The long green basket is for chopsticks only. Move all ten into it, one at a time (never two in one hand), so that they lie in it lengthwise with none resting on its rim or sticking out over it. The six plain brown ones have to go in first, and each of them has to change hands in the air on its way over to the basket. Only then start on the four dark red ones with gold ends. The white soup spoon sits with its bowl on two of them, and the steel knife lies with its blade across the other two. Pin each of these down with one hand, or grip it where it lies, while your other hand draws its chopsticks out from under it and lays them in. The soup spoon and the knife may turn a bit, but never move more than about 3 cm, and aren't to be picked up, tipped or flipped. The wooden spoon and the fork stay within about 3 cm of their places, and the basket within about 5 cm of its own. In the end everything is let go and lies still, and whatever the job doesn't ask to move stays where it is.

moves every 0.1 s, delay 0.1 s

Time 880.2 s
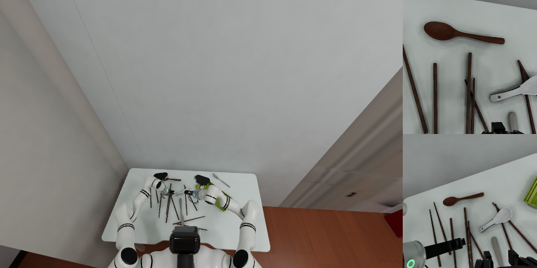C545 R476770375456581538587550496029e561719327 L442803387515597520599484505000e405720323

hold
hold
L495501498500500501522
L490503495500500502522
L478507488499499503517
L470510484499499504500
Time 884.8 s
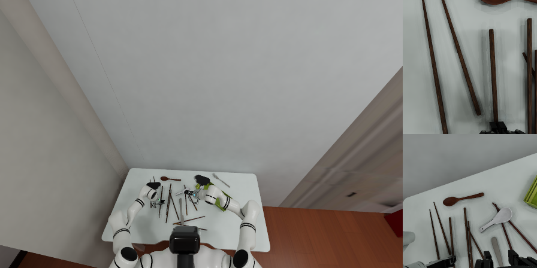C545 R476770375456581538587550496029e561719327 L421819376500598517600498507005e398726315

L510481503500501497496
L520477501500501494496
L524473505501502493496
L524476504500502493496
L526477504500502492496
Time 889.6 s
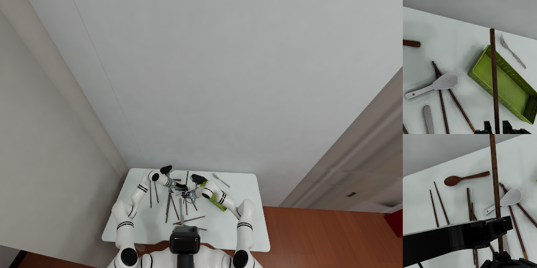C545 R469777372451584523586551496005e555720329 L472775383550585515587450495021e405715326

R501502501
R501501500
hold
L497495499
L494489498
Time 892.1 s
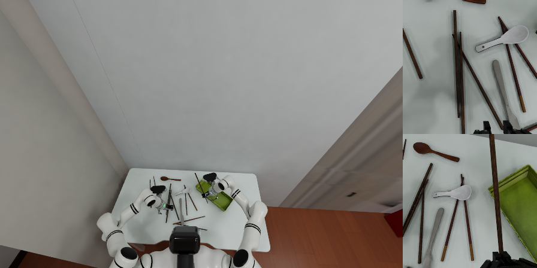C545 R506791378466593514588526540005e569717326 L444798357518597517598482497021e388723310

R525509505502492495496 L486522485501499506500
R533512507502492494496 L483528479500499508500
R520507504501495497496 L490516488500500504500
R522508504501495496496 L495516493500500503500
R528511505502491495496 L493523495500500506500
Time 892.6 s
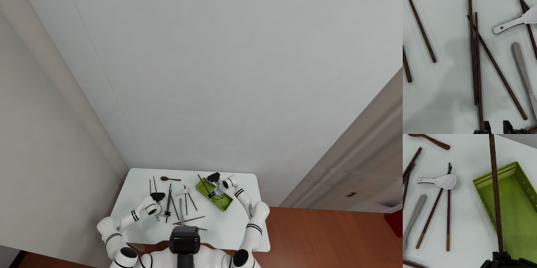C545 R517796380471595513583518552005e571716325 L438808351509598518600491497021e388727306

R532512507502492494496 L493526491499499506500
R531513506502492494496 L498518497500499504500
R529513506502491495496 L500513500
R527512505502493495496 L501509501500500501500
R517508503501496497496 L501505501
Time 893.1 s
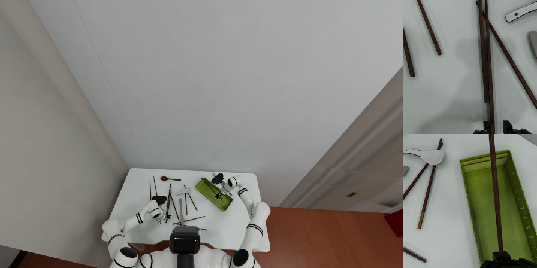C545 R531802383479597512574508567005e572716324 L436817349501598518600499499021e391730305

R510509503501496497496 L501502500
R507512503501496497496
R505513501501495497496
R504510501501496498496
R504508501501497499496
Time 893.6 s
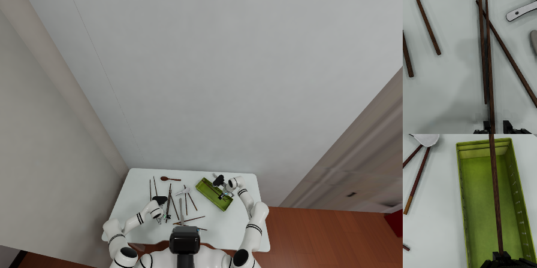C545 R536807383483598512568503573005e571717324 L436818349501598518600499499021e391731306

R503506501
R503507500501499498496
R502507501
R500508500500498499496
R501507501500498499496
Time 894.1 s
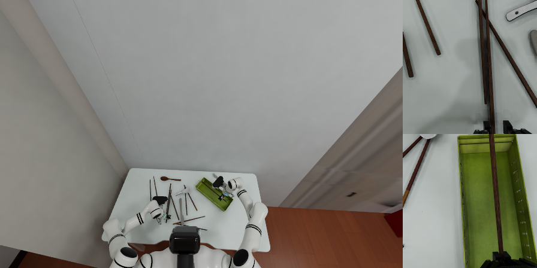C545 R537810384484598513566501575005e570718324 L436818349501598518600499498021e391731306

R500504501
hold
hold
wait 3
R501504501 L500504501
R501508502500499500496 L500508502
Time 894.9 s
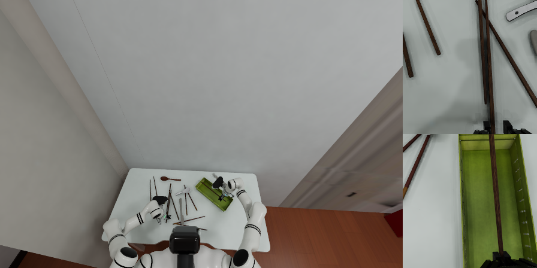C545 R537812384485598513565500576005e568719324 L436818349501598518600499498021e392731306

R501515501 L500511502
R499520500 L500512501
R497520499 L500510500
R497517498 L500507500
R497511499 L500505500500500500491
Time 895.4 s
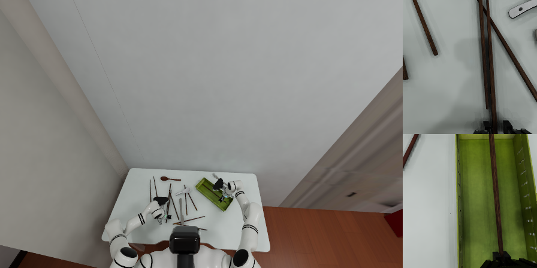C545 R538820385485598513564500577005e565722325 L436823351501598518600499498021e393733305

R497507499 L500505499500500500491
R497503500500500500514 L500504498500500500494
R498501500500500500510 L499503498
R499500500500500500507 L499503499499499500487
L499503499499499500487
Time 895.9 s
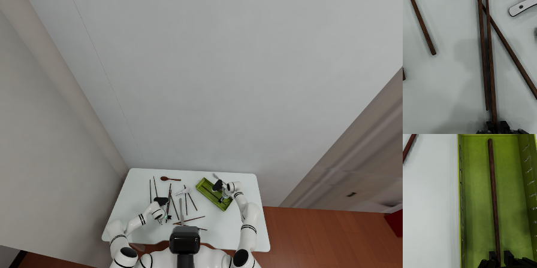C545 R537823384485598512564500577015e563723325 L436825351501598518600500498010e393733305

R500494500 L499495499500500500495
R500488500 L500489498500500500495
R498475500500501501500 L505474501500499498495
R496465499500503502500 L509464503499499497495
R485461500500509506514 L521459509500501493495
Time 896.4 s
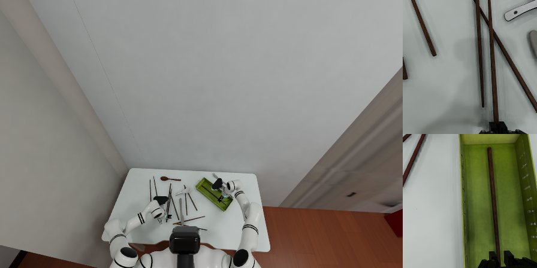C545 R535816384484598512565501576015e566721325 L438818351503598517600497498006e393731306

R476462498500514508514 L530459511500501490495
R475472497500512508509 L531465510500501490495
R480481498500509506500 L527473508499501491495
R482485497499510506500 L526476508499501491495
R488490498499505504500 L515486506500500495495
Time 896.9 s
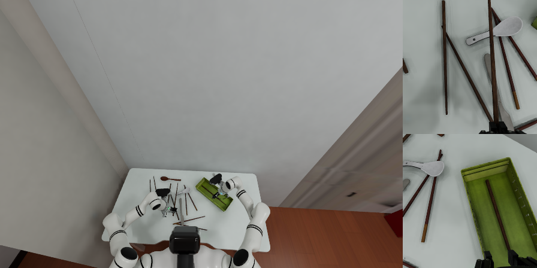C545 R524801384475595516579510560028e572717324 L452801356519597517598481497006e393726312

R490491498500505503500 L516486505500500495495
R484487498499509505500 L523480506499500492495
R479484499500509506500 L528475509500501491495
R488490499500505503500 L517486505500501495495
R488490498500505504500 L518486505500500494495
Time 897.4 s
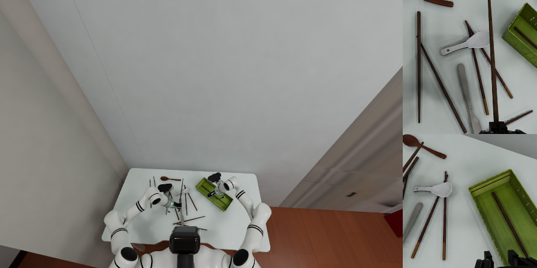C545 R516795383469593519585518549028e573717323 L462792359531594517595470496006e395724315

R484487499500509505500 L524480506499500492495
R480485499500510506500 L529475509500501490495
R487490499500505504500 L518485505500501494495
R482487499500507505500 L519484505499500494495
R473480498499513508500 L527477507499500491495
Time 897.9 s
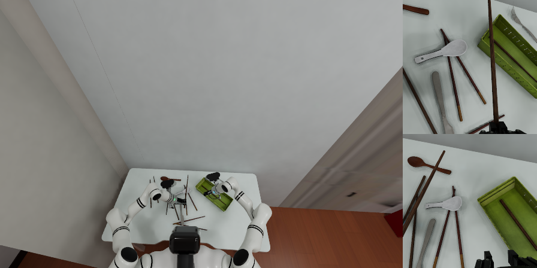C545 R508789383465591524590525536028e573717323 L473783363542589516591458496006e397722318

R467476497500513509500 L525479507500501492495
R469478497500513509500 L516487504500501495495
R480486497500508505500 L508493502
R482487497500507505500 L504497500
R480485498500510506500
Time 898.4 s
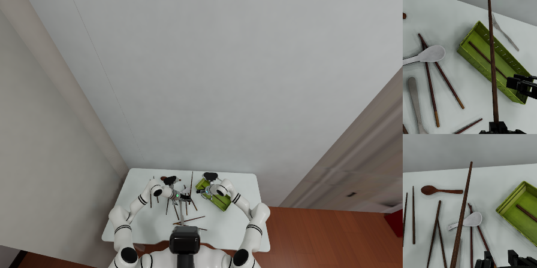C545 R495780382459586531591538515028e571718324 L481776365550585516587450495006e400721320

R479485498500508506500
R488492498500503503500
R491493499500503502500
R490492498500505502500
R488491498500504503500
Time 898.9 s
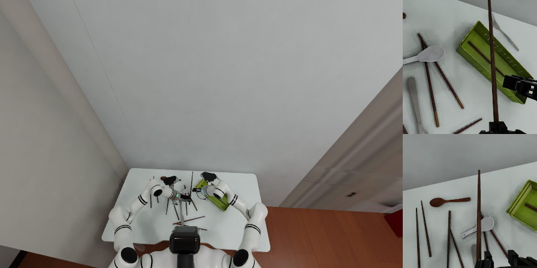C545 R488774381457583536589545503028e569719325 L481776365550585515587450495006e400721321

R491494498500503502500
R494495499500503502500
R494496499
R495496499500502501500
R494496499500503501500
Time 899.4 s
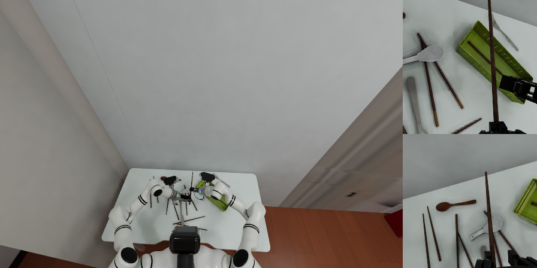C545 R484772381456581538587548498028e566719326 L481776365550585515587450495006e400721321

R494495499500502502500
R496497499
hold
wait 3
R498503501
R497507503
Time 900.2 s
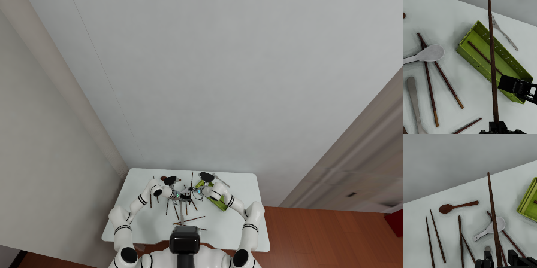C545 R482770381455580539586550496028e565720326 L481776365550585515587450495006e400721321

R495513506501500499500
R494516507
R494513504
R496509503500499500500
R498504502500499500473
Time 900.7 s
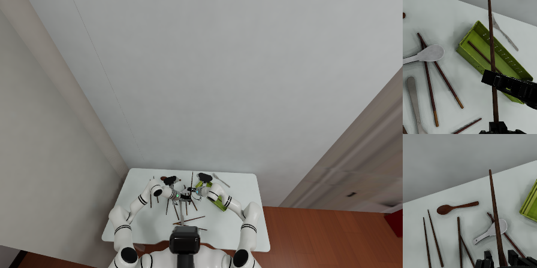C545 R480776383456580540587550497028e563722326 L481776365550585515587450495006e400721320

R500502501499500500473
R500501500500500500485
R499500500500500500495
R499500500500500500495
R500500500500500500495
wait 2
L500500500500500500517
L500500500500500500517
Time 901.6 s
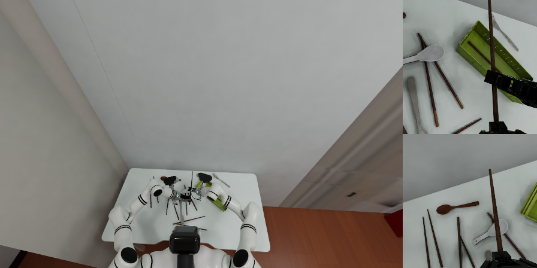C545 R480777384456580540587549497006e562722326 L481776365550585515586450495007e400721320

L500500500500500500514
hold
hold
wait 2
L497494499
L493489498
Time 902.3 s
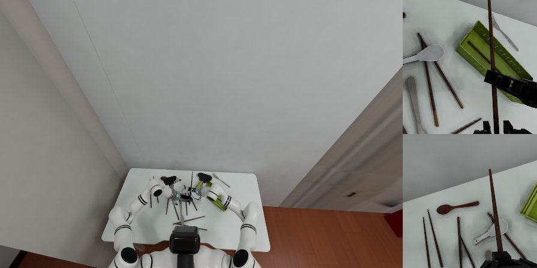C545 R480777384456580540587549497006e562722326 L481776365550585515586450495022e400721320

R503502500500498499495 L483482498
R507504500501496498495 L476477498500500502500
R513507502501495497495 L471495504500499506500
R516509503501494496495 L471515509500499508500
R518510504501494496495 L471525511500499509500
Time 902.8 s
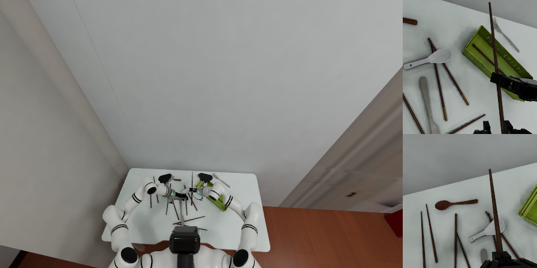C545 R482779384455581538588546505006e564722325 L472770365547587515588453495022e395716320

R511506502501497498495 L481515507500499505500
R514507502501496497495 L483515508500499505500
R518510502502492495495 L479522510500499507500
R524513504501492494495 L474527512500498508500
R515508503501495497495 L486515507500499504500
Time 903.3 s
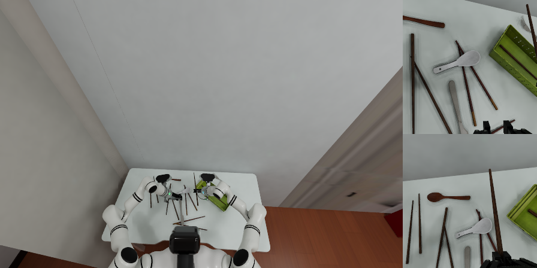C545 R490783384457583535590539517006e569721324 L461781369536592516593464496022e395716320

R514507504501495497495 L485516507500499505500
R518510503502492495495 L480523509500499507500
R524513504502492494495 L475527511500499508500
R515508502501495497495 L486515507501500504500
R515508502500495497495 L486515507501499504500
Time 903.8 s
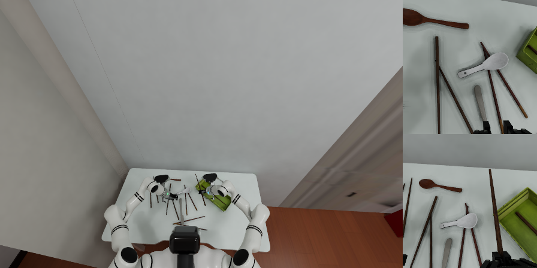C545 R499788385459586532590532531006e572720323 L452791373526595516596474497022e396718320

R518510503502492496495 L480522509500499507500
R523512504502492494495 L474528510500499509500
R514508502501496497495 L488515508500500504500
R514507502501495497495 L488515507500499504500
R519510502501491495495 L482521510501499506500
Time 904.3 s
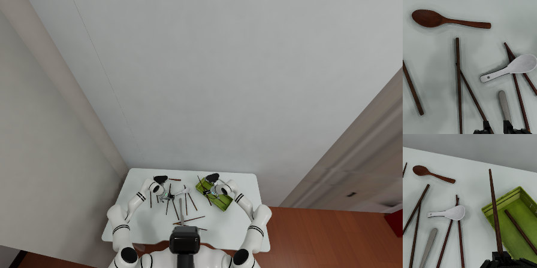C545 R506792386461587529587524543006e574719322 L443800377517597517599483498022e398719320

R524513504501492494495 L476527510500500508500
R514508502501496497495 L486515507500500505500
R516509502501494496495 L492517507500499505500
R524513503503488494495 L490526509501499507500
R522511503502492495495 L492523505500500506500
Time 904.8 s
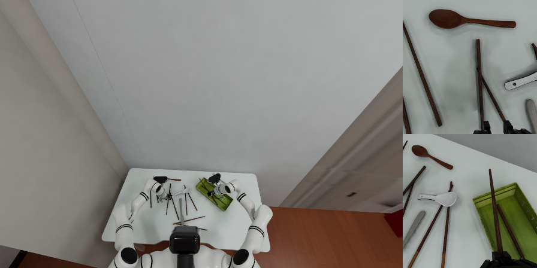C545 R514797387464589526582517555006e575719321 L436810381508598517600492499022e402721322

R518513502501493495495 L499514503500501503500
R516515502502491495495 L501510504501500502500
R514514502501492495495 L500509502500500503500
R507508501500496498495 L500505501
R502508500501496498495
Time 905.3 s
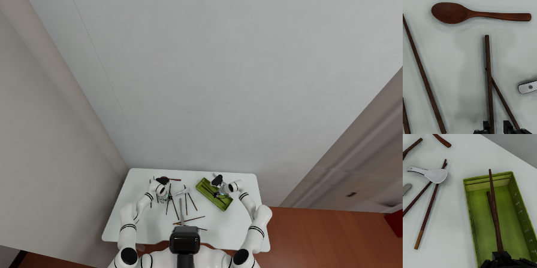C545 R524804388469592524572506569006e574720321 L434818383501598517600499499022e409723323

R501510500501495497495
R502512500501496497495
R501509501501497498495
R501508500501497498495
R501505500
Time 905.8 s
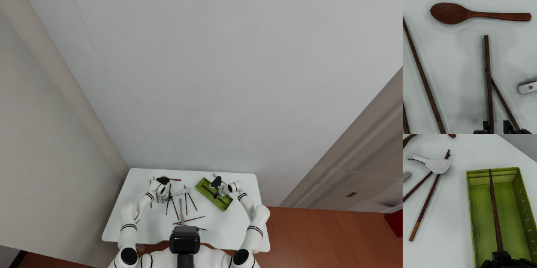C545 R525809388471593523567502574006e573721322 L434818383500598517600500499022e409723323

R500505500500498499495
R501507501500497498495
R499507500500497499495
R498503500
hold
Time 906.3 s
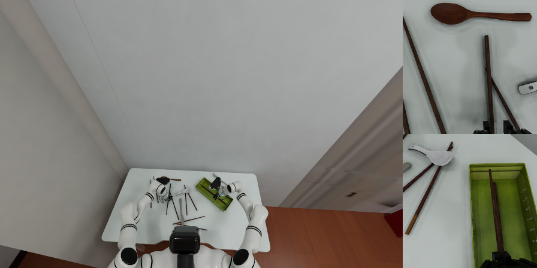C545 R525811388472593523563500577006e571722322 L434818383500598517600500499022e409723323

hold
hold
R499507501 L499503503502500500500
R498513501 L498506506503499500500
R497519500 L498511505
R498522500 L498513505501499499500
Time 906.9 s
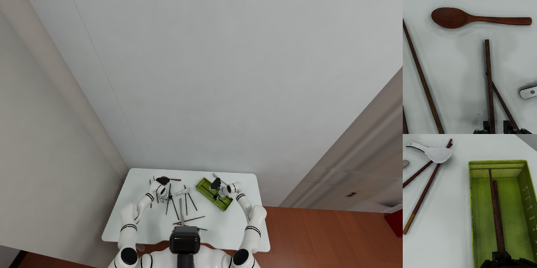C545 R525815389472593523563500577006e569723322 L433820385500598520600500499022e410724323

R498517499 L501510504
R497511499 L503507502
R498505500500500500514 L503505500500500500490
R499502500500500500509 L503504500500500500490
R499500501501500500506 L501503500500500500494
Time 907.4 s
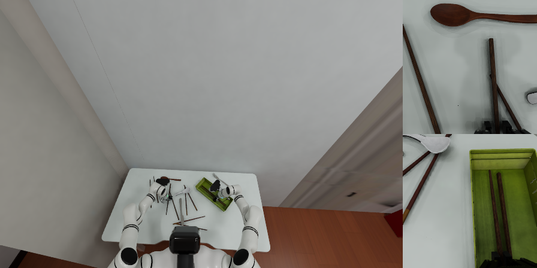C545 R525821389472593522563500577012e566726322 L433824386500598521600500499016e412725323

hold
R500493499 L500502500500500499488
R502487500 L500503500500499499488
R498476499499502500500 L501497499500499499495
R496468498499504501500 L501491498
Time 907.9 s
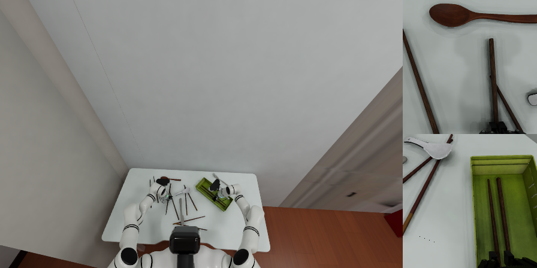C545 R524817388472593523565501576015e568725322 L433825387500598521600500499005e413725323

R495471500500502501500 L498491499
R489472496498507504514 L501480499499499499496
R477468491496513507514 L508467499499499497496
R475471492496512507509 L517464502500500494496
R481480494497510505500 L520469502500501493496
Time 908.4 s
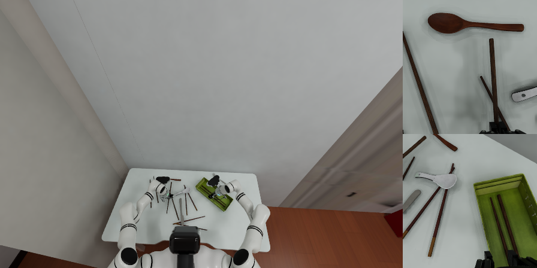C545 R516802386467592523575511565027e573720322 L437815386504598521600496499005e409722324

R482483494497510505500 L523472500500500492496
R488489496499505503500 L514482501500500495496
R489489496499505502500 L514484501500500495496
R485486495497509504500 L522480500499500493496
R480482494497509505500 L529474501500501491496
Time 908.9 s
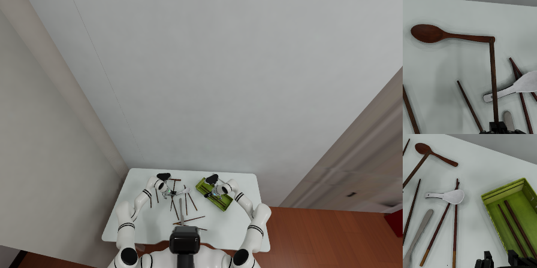C545 R508795383464590523584520551028e573718323 L446804386515597520599485498005e406719325

R489489497499505503500 L517484500500501494496
R488489496499505503500 L517485500500500494496
R485486495497510504500 L523480500499500492496
R480483493497510505500 L529475500499501491496
R488489496499505503500 L517484500500500495496
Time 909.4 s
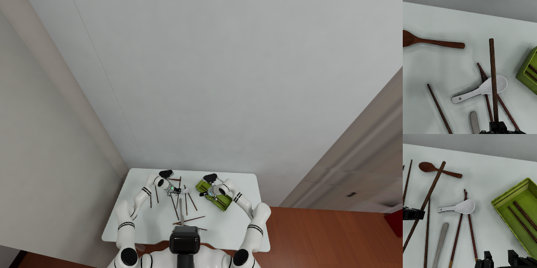C545 R500788380461589525589530535028e573717323 L459794387529594520596471497005e406717326

R488490495499505503500 L516485500500500494496
R484486494498509504500 L523480500500501492496
R479482493498509505500 L528476500499501491496
R487489496499504503500 L518484500499501494496
R483486494498507505500 L519484500500500494496
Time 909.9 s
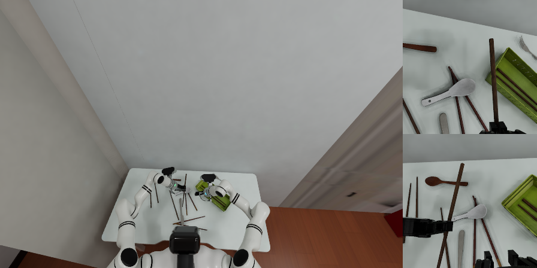C545 R493781378458587527590537521028e571716325 L470784387540590519591460496005e408715327

R475480491495514507500 L526478499499500491496
R475480491497510506500 L524480499500501492496
R483487494499505504500 L512491499500501496496
R490492496499504503500 L506496499
R492493497499504502500 L505496500
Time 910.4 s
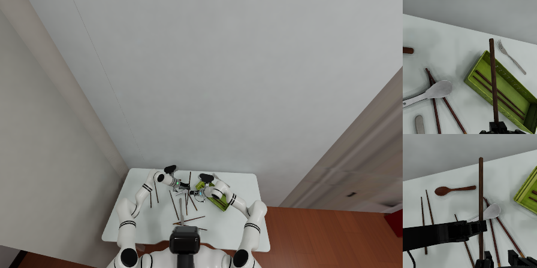C545 R484774375455584530588547503028e568716326 L478777387549585519587451495005e409714328

R493494497500503501500 L505495500500500498496
R494495498500502501500 L504496499
R494495498499502501500 L502498499
R494495498499502501500
R494495498500502502500
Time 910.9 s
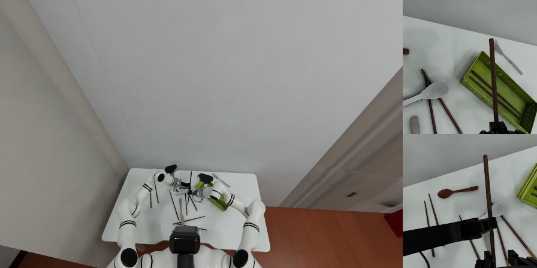C545 R481771374454583531587549497028e566716327 L479776387550585519587450494005e409714328

R496497498
R498499499
hold
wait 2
R498504501
R496508502
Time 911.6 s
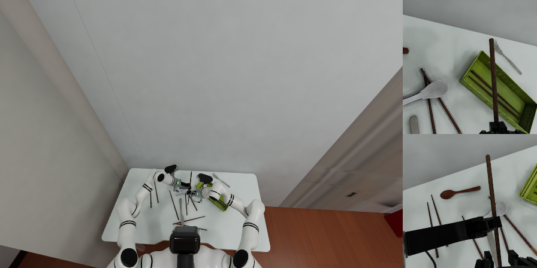C545 R480771374453583532586550496028e565716327 L480776387550584519586450495005e409714328

R494514504
R493517505500499499500
R494514504
R495508503
R497503502501499500472
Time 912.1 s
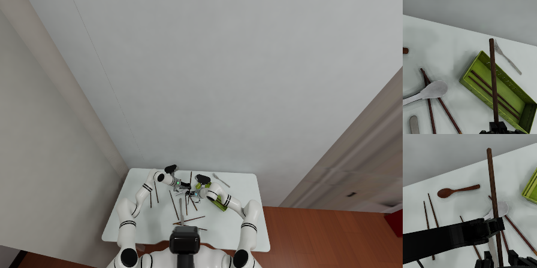C545 R477777375454583531587549497028e562719327 L480776387550584519586450495005e409714328

R499502500501499500472
R499500500500500500484
hold
hold
hold
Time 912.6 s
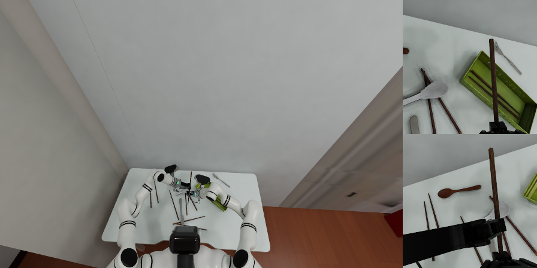C545 R477777376454583531587549498005e562719327 L479776387550584519586450495005e409714328

hold
hold
L501500500500500500518
L501500500500500500518
L500500500500500500514
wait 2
